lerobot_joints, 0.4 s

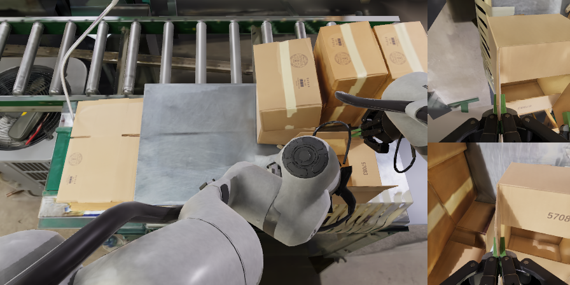R joints 4 -9 -20 -146 33 143 47, 474 -372 194, 26 32 -91, -96 0 -28, 3. L joints -98 14 37 -126 -34 159 -122, 322 -264 194, 14 -39 -91, 99 2 15, 3. Camera 70 10 958, 45 0 -89, -1 -100 0
{"right_j1.pos": 3.7, "right_j2.pos": -9.3, "right_j3.pos": -19.7, "right_j4.pos": -146.2, "right_j5.pos": 33.4, "right_j6.pos": 142.8, "right_j7.pos": 47.1, "right_grip.pos": 4, "left_j1.pos": -98.1, "left_j2.pos": 14.4, "left_j3.pos": 37.4, "left_j4.pos": -125.8, "left_j5.pos": -33.5, "left_j6.pos": 159.1, "left_j7.pos": -121.6, "left_grip.pos": 4}

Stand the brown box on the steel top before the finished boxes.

{"right_j1.pos": 1.4, "right_j2.pos": -8.3, "right_j3.pos": -25.2, "right_j4.pos": -144.5, "right_j5.pos": 37.6, "right_j6.pos": 140.6, "right_j7.pos": 35.7, "right_grip.pos": 0, "left_j1.pos": -95.5, "left_j2.pos": 23.1, "left_j3.pos": 33.7, "left_j4.pos": -113.6, "left_j5.pos": -33.8, "left_j6.pos": 154.9, "left_j7.pos": -125.3, "left_grip.pos": 0}
